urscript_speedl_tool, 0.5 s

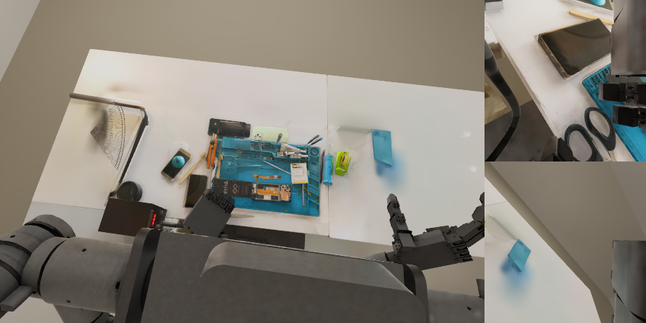R 516 728 93, 12 37 92, -99 2 12, 162, tips -100 4 163, -213 -171 120, -193 -197 119, -52 -80 42, -35 -102 40. L -109 1006 86, -25 96 10, -10 -13 99, 60, tips -107 46 148, -137 120 142, -104 127 147, -47 84 40, -29 104 40. Camera 1035, 0 96 30, 100 0 0

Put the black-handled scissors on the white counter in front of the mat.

speedl(in_tool([0.000, 0.000, 0.000, 0.00, 0.00, 0.00]), a=5) # right
rq_move(0) # right
set_thumb([0.000, 0.000, 0.000]) # right
set_index([0.000, 0.000, 0.000]) # right
set_middle([0.000, 0.000, 0.000]) # right
set_ring([0.000, 0.000, 0.000]) # right
set_little([0.000, 0.000, 0.000]) # right
speedl(in_tool([0.004, 0.002, -0.014, 0.00, 0.00, 0.00]), a=5) # left
rq_move(141) # left
set_thumb([-0.001, -0.005, 0.003]) # left
set_index([-0.011, 0.012, 0.007]) # left
set_middle([-0.026, 0.031, 0.003]) # left
set_ring([0.000, 0.000, 0.000]) # left
set_little([0.000, 0.000, 0.000]) # left
